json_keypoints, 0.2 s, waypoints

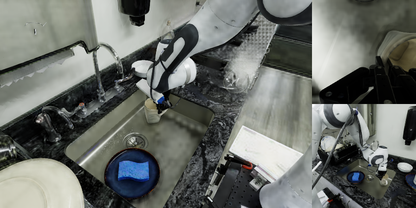R 562 -97 95, 5 -1 -100, 97 -25 5, 8. Camera 204 447 693, 43 -62 -65, -79 -61 5
{"arm": {"points": [555.6, -96.1, 215.3, 548.3, -93.4, 94.8, 575.0, -100.2, 96.1]}}

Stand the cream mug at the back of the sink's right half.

{"arm": {"points": [554.2, -94.5, 213.0, 533.0, -89.0, 91.9, 585.5, -102.5, 94.3]}}
